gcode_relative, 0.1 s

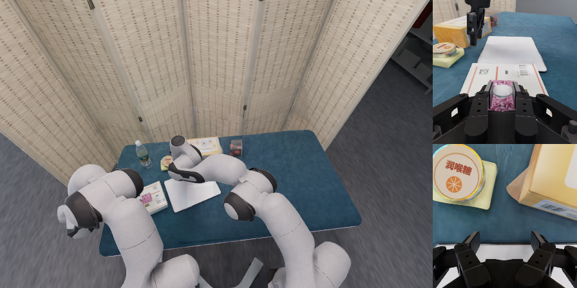R 622 254 48, 16 7 -98, 37 -93 -1, 71. L 417 479 85, 37 -84 -40, -92 -40 0, 26. Camera -63 80 1121, 63 -3 -78, -5 -100 0

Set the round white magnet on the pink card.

T1 G91 G1 X-0.2 Y1.6 Z-1.7 A-0.2 B-0.1 C-0.1 S71.4
T2 G91 G1 X0.8 Y-1.9 Z-1.1 A0.0 B0.0 C0.0 S0.0
